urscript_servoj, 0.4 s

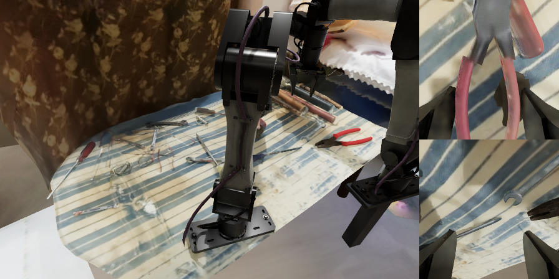R joints 14 108 99 -77 2 40, 332 -134 139, 7 -2 -100, -45 -89 -2, 54. L joints -32 90 57 -17 -6 -10, 336 37 82, 60 -24 -77, -35 -94 2, 53. Camera -286 367 523, 75 -22 -63, -28 -96 0
servoj([0.2378, 1.8899, 1.7286, -1.3388, 0.0362, 0.7000]) # right
rq_move(95) # right
servoj([-0.5526, 1.5794, 0.9895, -0.2905, -0.1132, -0.1659]) # left
rq_move(99) # left

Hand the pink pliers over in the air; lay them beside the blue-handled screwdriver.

servoj([0.2891, 2.0520, 1.9768, -1.5116, -0.0237, 0.9045]) # right
rq_move(64) # right
servoj([-0.6305, 1.3774, 0.8111, -0.1184, -0.0310, -0.0547]) # left
rq_move(219) # left
